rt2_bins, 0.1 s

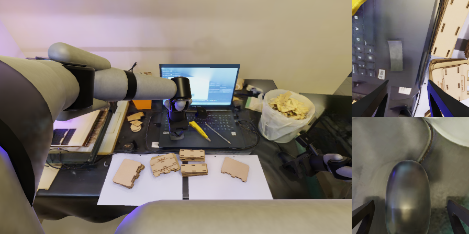R 421 -414 18, 50 26 -82, 46 -89 0, 87. L 508 55 115, 6 -1 -100, -99 -15 -6, 44. Base. Camera 63 60 654, 70 0 -72, 0 -100 0

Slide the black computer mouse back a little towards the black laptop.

0 129 129 128 128 128 128 5 128 128 128 128 128 128 128 128 128 128
